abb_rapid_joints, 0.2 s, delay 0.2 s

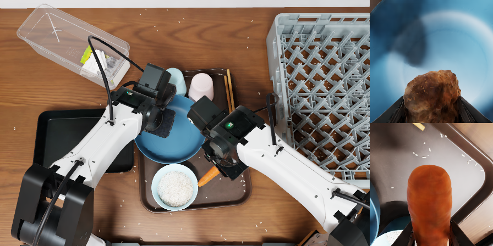R joints 44 96 73 -68 0 91, 218 -55 118, -2 -1 -100, -76 -65 2, 25. L joints -23 100 68 -45 4 -4, 331 103 87, 20 -14 -97, -33 -94 6, 36. Camera 49 30 889, 33 1 -94, 0 -100 -1
T_ROB_R: MoveAbsJ [43.8,96.0,73.1,-68.0,0.2,91.1], vmax, fine, tool0;
T_ROB_R: g_MoveTo 25.5;
T_ROB_L: MoveAbsJ [-23.0,99.5,67.9,-45.0,3.7,-4.4], vmax, fine, tool0;
T_ROB_L: g_MoveTo 36.4;

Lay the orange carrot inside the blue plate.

T_ROB_R: MoveAbsJ [44.5,109.2,88.8,-70.2,0.2,91.9], vmax, fine, tool0;
T_ROB_R: g_MoveTo 0.0;
T_ROB_L: MoveAbsJ [-14.0,88.4,59.4,-46.8,5.0,5.5], vmax, fine, tool0;
T_ROB_L: g_MoveTo 0.0;
